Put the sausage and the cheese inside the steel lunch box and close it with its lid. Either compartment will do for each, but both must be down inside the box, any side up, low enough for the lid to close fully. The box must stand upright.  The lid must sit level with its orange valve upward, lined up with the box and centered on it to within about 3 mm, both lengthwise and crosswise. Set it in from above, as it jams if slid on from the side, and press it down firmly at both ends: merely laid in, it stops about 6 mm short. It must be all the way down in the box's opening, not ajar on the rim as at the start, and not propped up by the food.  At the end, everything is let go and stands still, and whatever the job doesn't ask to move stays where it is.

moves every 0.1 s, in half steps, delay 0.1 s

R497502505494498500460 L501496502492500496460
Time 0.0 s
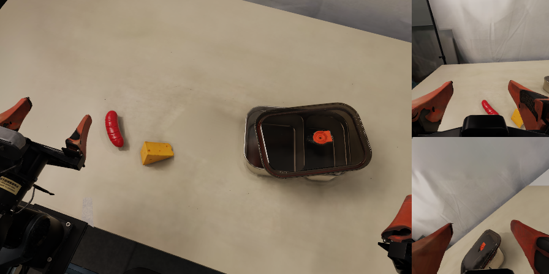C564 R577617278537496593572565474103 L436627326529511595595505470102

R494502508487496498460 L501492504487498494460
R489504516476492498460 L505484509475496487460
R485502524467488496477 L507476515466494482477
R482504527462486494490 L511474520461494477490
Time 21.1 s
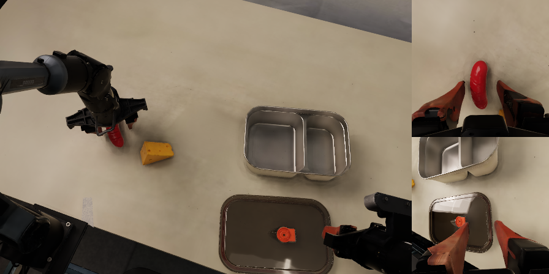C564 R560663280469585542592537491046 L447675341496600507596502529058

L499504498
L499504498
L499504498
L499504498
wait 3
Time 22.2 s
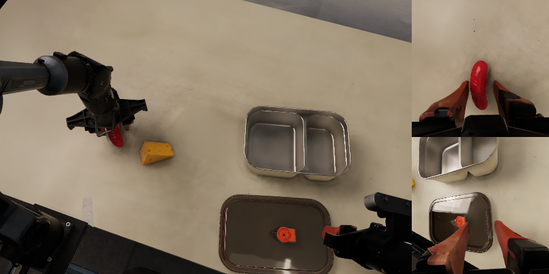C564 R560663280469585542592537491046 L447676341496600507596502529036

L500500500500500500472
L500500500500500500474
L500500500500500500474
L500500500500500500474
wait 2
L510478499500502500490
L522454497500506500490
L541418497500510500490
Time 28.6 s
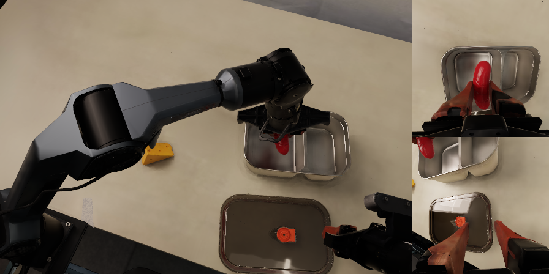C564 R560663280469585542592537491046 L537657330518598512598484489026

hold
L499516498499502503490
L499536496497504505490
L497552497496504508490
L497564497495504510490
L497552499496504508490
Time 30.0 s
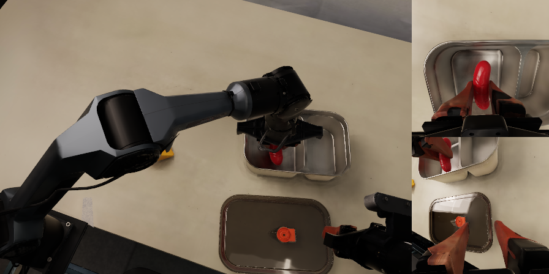C564 R560663280469585542592537491046 L537670329511599508599490489026

L498532501499502504490
L499522503
L501516502
L501510504
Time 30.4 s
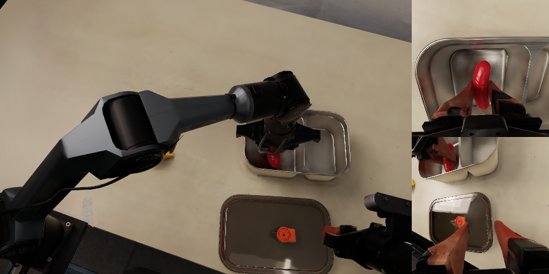C564 R560663280469585542592537491046 L536673328509599507599492489026

L503508503
L503508503
L503508503
L503506503
L501506504
L501506504
L503506503
L503506503
L503506503
L501506504
L501508504
L501506504
L501506504
L501506502
L501506502
L501506502
L501506502
L501506502
L501506502
L499506503
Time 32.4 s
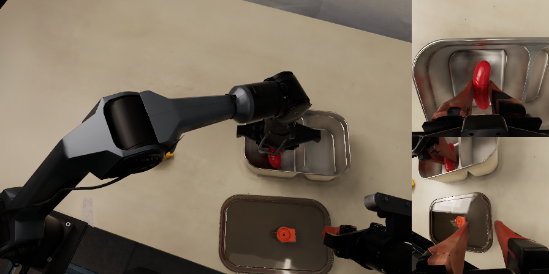C564 R560663280469585542592537491046 L537674329509599507599492489026

L499506503
L501504502
L499504503
R485500507501492497500 L499504503500502500514
R473498513504484492500 L499504503500502500513
R455498524506474487500 L499480503503502497510
R448494532507470483500 L501456502504502492500
R450492538509470482500 L499430503504502488500
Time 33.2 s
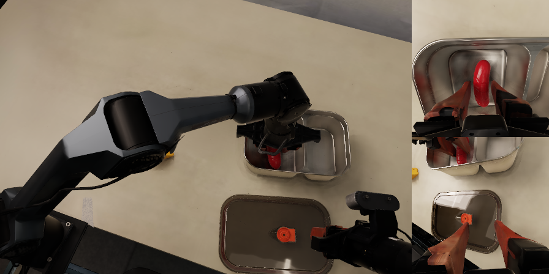C564 R553663280466586538594534505046 L537673329509599507599491489037

R455490541509474484500 L495412504506502485500
R462492538509476484500 L492414503506500487500
R462494536508476485500 L463438504506498494500
R462496536508474485500 L432464506506496500500
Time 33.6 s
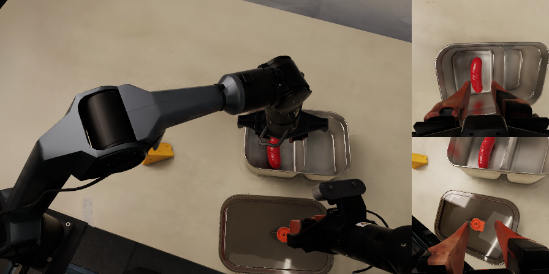C564 R544662285467587536594527522046 L537659328518598511598484488037

R461496534508474485500 L415480510506494504500
R459494535508474485500 L411484517508492504500
R458494537508474485500 L410486522509492503500
R458494537508474485500 L410488520509492503500
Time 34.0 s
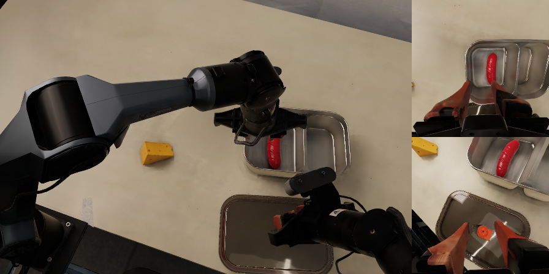C564 R537662288467589532590519538046 L524655328515598512598486490037

R456494538509474484500 L408488521509492503500
R456494538510474486500 L407490519509492503500
R454492539510474486500 L407490519509492503500
R454492539508474487500 L407490519509492503500
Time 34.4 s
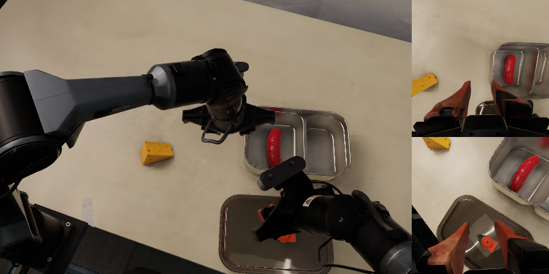C564 R529662292470591528584511553046 L510653329513598517599488493037

R451492537508474487500 L407490519509494503500
R451494537508474487500 L406490517509494503500
R452496533508472487500 L406492517509494503500
R451496531506472487500 L408492516510494505500
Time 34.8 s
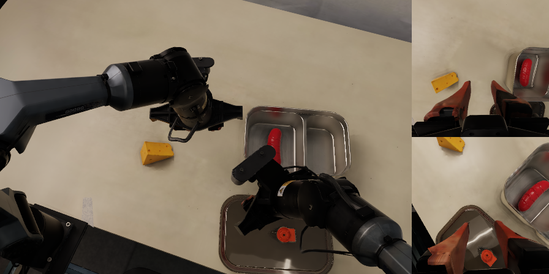C564 R522661297472592527575503566046 L495651331511597521599489497037

R451496529506470487500 L406492517510496505500
R448496528506470487500 L406492515508496506500
R448496528506470487500 L406492515508496506500
R448496528506472487500 L405492513508496506500
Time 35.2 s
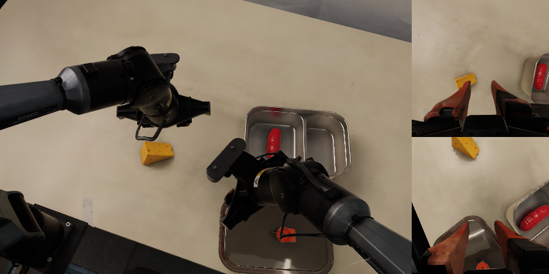C564 R514661301474593525562496578046 L480649332508597525600491501037

R449496530506472485500 L405494513508496506500
R449496530506472485500 L405494513508496506500
R451496529504472488500 L407494512508496506500
R450496527504470488500 L406494510509496508500
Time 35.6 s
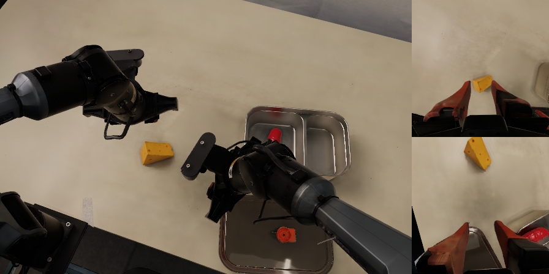C564 R506660305478595523548490587046 L465648334506596528600493505037

R448496528506470487500 L406494510509496508500
R448496526506468485500 L405494511509496508500
R448496528506468485500 L404494509508498506500
R450496527506468485500 L404494509508498506500
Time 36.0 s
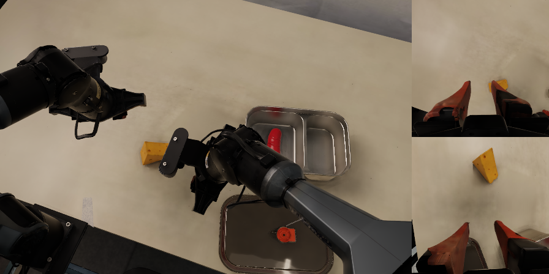C564 R498660309480596522533486593046 L451646335502595532600495508037

R450496527506468487500 L408496508506498506500
R449496525506468487500 L411496505506496504500
R448496526506468487500 L413496504506496504500
R448496526506468487500 L413496504506496504500
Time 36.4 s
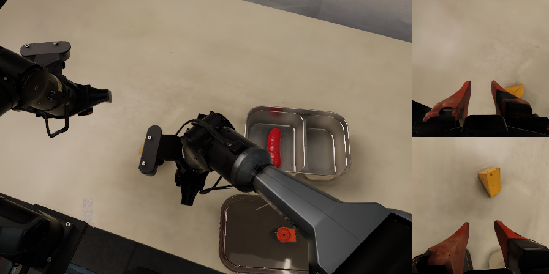C564 R490660313484597520515482597046 L435644337498593536599498511037

R448496526506468485500 L413496504506496504500
R448496526506468485500 L417496505506496504500
R453496524506470487500 L427498503506498504500
R468496517506478492500 L450500502
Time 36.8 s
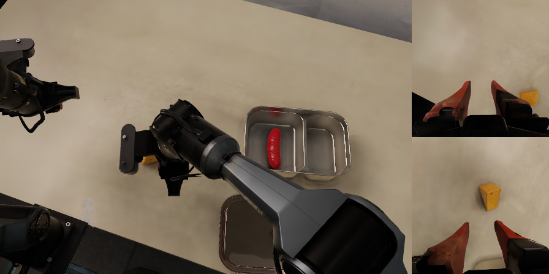C564 R481660317487597520497479598046 L421643338495592538599499514037

R468496517506480492500 L462500500504500501500
R466496518505480490500 L468500500
R466496518505480490500 L471500501503498501500
R471498514504482492500 L475502502
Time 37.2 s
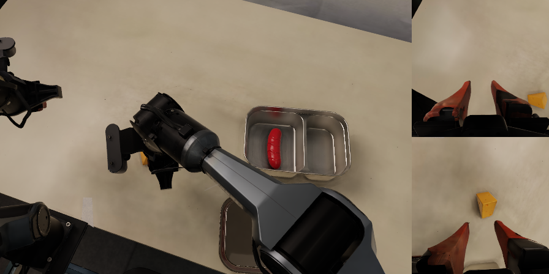C564 R476659320489597521485478596046 L414643338494592539599500515037

R477498512503484495500 L480502503
R479498511503486495500 L488502502
R479498511503488495500 L494502502
R480498511503488497500 L496502501
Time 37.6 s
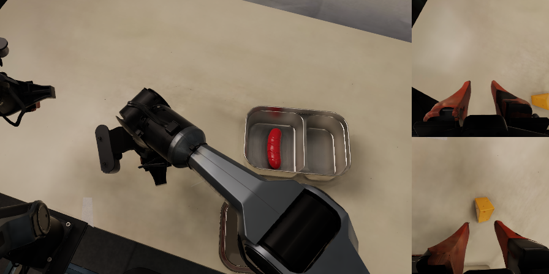C564 R473659321491597520477478595046 L412642338494591540599500515037

R480496509503488497500 L496502501
R484496508503490497500 L496502501
R487498506503494497500 L497502503
R493498504
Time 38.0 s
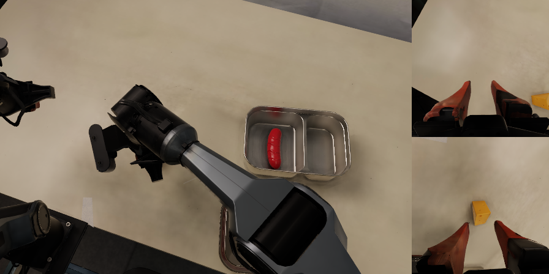C564 R470659323492597521472478593046 L411642338494591540599500515037

R495498504
R495498504
R495498504
R495498504
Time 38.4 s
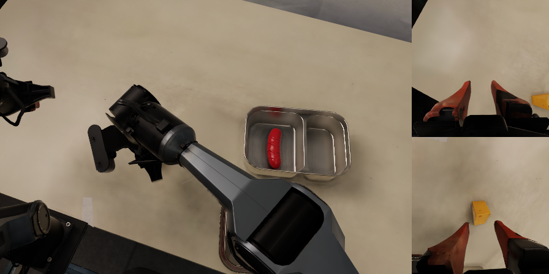C564 R470659323492598521471478593046 L411642338494591540599500515037

R495498504
R495498504
R495498504
R494498502
